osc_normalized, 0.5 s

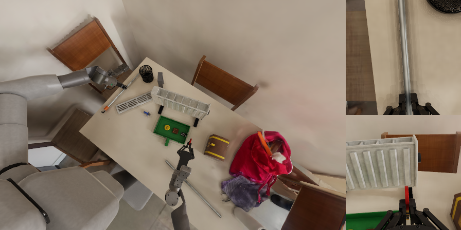R 432 -210 174, 96 25 -8, 25 -97 -1, 5. L 517 375 19, 32 -1 -95, -2 -100 0, 9. Camera 353 -161 871, 22 16 -96, 58 -81 0

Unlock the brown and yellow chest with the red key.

[0.000, 0.000, 0.000, 0.000, 0.000, 0.000, 1.00, 0.001, -0.002, -0.022, 0.000, 0.000, 0.000, 1.00]
